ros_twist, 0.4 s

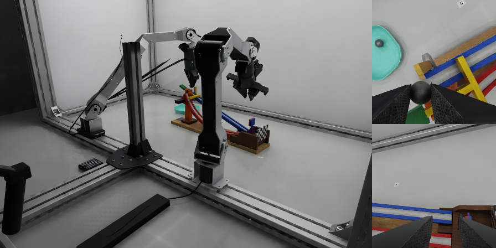R 376 -217 207, 60 15 -79, -2 -98 -21, 27. L 442 113 198, 28 15 -95, -54 -79 -29, 21. Camera -594 -693 500, 72 59 -36, 63 -78 0

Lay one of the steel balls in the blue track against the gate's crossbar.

right_twist: {linear: {x: 0.000, y: 0.000, z: 0.000}, angular: {x: 0.00, y: 0.00, z: 0.00}}
right_gripper: {position: 0.026}
left_twist: {linear: {x: -0.008, y: -0.031, z: -0.012}, angular: {x: 0.01, y: 0.03, z: -0.10}}
left_gripper: {position: 0.009}
